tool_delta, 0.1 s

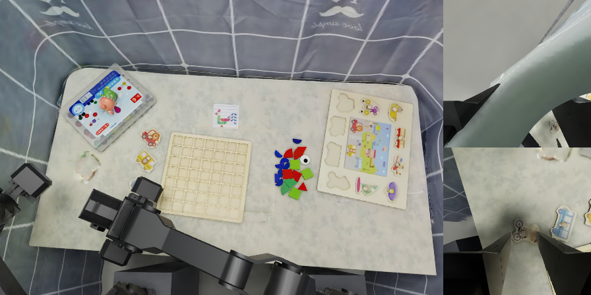R -240 797 75, -38 91 16, 39 0 92, 34. L -446 685 92, -25 94 23, 67 0 74, 60. Camera 851, -3 95 30, 100 3 0

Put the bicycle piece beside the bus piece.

R496523488498501504501 L500500500500500500501
